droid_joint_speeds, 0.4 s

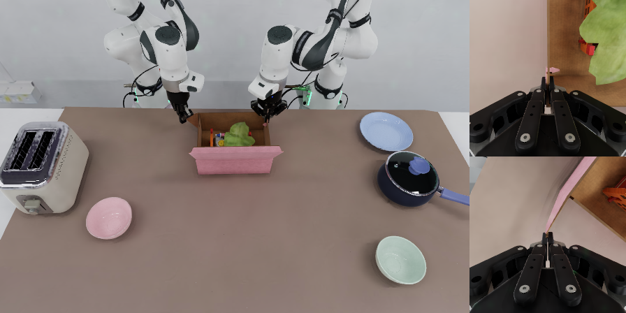R joints 34 -27 -3 -157 -2 130 -94, 308 -213 86, 0 -1 -100, 79 61 0, 4. L joints -17 -18 -32 -145 -12 129 -38, 303 97 91, 0 0 -100, 3 -100 0, 6. Camera 1052 -32 900, -58 1 -81, 0 100 2

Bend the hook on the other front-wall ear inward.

[0.06, 0.03, -0.05, 0.02, -0.03, 0.01, -0.48, 1.00, 0.00, 0.00, 0.00, 0.00, 0.00, 0.00, 0.00, 1.00]
